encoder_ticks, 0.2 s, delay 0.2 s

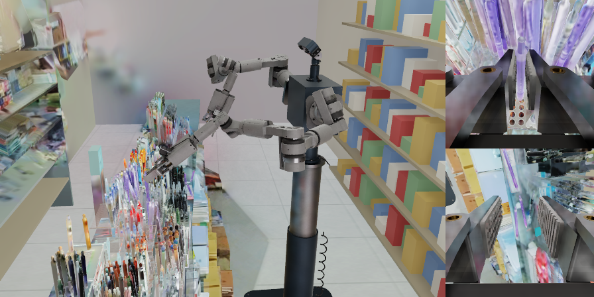R joints -3 89 44 -88 58 120 7, 421 -47 308, 37 -8 -92, 90 -20 38, 33. L joints 20 29 -22 -105 -43 58 -75, 668 468 317, 79 2 -62, 2 -100 0, 8. Camera 556 1836 912, -10 -93 -34, -99 10 0
2019,3059,2547,1050,2703,3409,2125,33,2277,2375,1795,855,1563,2710,1199,8

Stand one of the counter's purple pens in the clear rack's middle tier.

2020,3062,2547,1056,2702,3407,2123,34,2303,2389,1803,868,1623,2679,1177,1
